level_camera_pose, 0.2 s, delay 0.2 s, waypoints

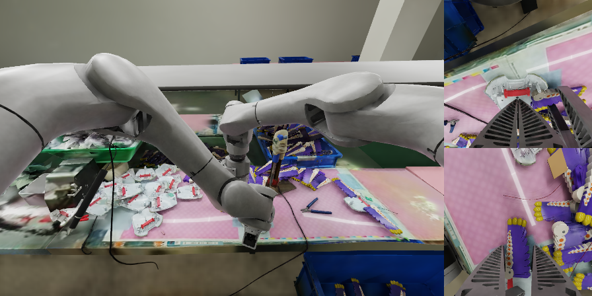R 46 594 471, 1 100 -8, 39 7 92, 56. L 121 586 436, 16 81 56, -93 -6 35, 0. Base. Camera 618, -1 54 84, 100 2 0
R511648368501600492539507592056 L530647359516581556407494535000 B500500500

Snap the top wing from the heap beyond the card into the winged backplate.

R511645368501600492539507592058 L530648358515583554406494534000
